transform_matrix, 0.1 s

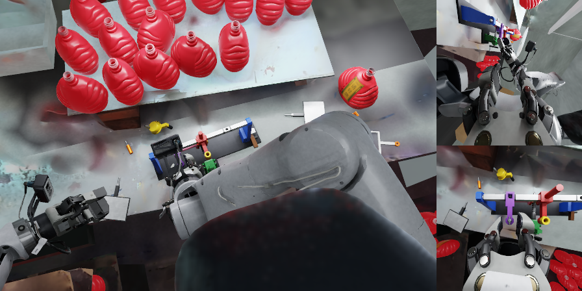R 428 66 142, 67 7 -74, 12 -99 1, 29. L 364 253 258, 32 -88 -35, 29 -25 92, 36. Camera 163 35 1042, 31 -8 -95, -26 -97 0
right matrix: 0.731 0.123 0.671 0.428 0.100 -0.992 0.074 0.066 0.675 0.013 -0.738 0.142; gripper: 0.029
left matrix: 0.899 0.294 0.324 0.364 0.400 -0.254 -0.881 0.253 -0.177 0.921 -0.346 0.258; gripper: 0.036

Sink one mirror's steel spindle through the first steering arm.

right matrix: 0.733 0.122 0.669 0.420 0.099 -0.992 0.073 0.065 0.673 0.012 -0.739 0.149; gripper: 0.030
left matrix: 0.914 0.291 0.283 0.367 0.372 -0.319 -0.872 0.253 -0.164 0.902 -0.399 0.249; gripper: 0.028
